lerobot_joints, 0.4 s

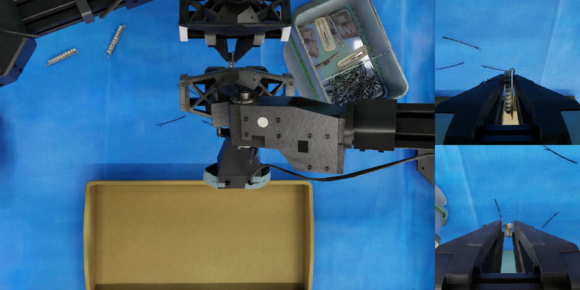R joints -4 19 4 -22 66 -85, 102 -35 114, 34 2 -94, -1 100 1, 7. L joints 23 44 -36 -19 90 -66, 146 -34 102, -35 0 -94, 1 -100 0, 7. Camera 3 0 699, 0 -2 -100, 0 -100 2
{"right_j1.pos": -3.8, "right_j2.pos": 18.8, "right_j3.pos": 4.0, "right_j4.pos": -21.9, "right_j5.pos": 66.3, "right_j6.pos": -85.5, "right_grip.pos": 13, "left_j1.pos": 23.4, "left_j2.pos": 43.6, "left_j3.pos": -35.5, "left_j4.pos": -18.8, "left_j5.pos": 90.5, "left_j6.pos": -65.6, "left_grip.pos": 13}

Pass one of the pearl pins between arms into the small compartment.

{"right_j1.pos": -3.9, "right_j2.pos": 19.2, "right_j3.pos": 4.3, "right_j4.pos": -21.5, "right_j5.pos": 66.1, "right_j6.pos": -85.7, "right_grip.pos": 0, "left_j1.pos": 23.4, "left_j2.pos": 43.5, "left_j3.pos": -35.1, "left_j4.pos": -19.1, "left_j5.pos": 90.0, "left_j6.pos": -65.6, "left_grip.pos": 39}
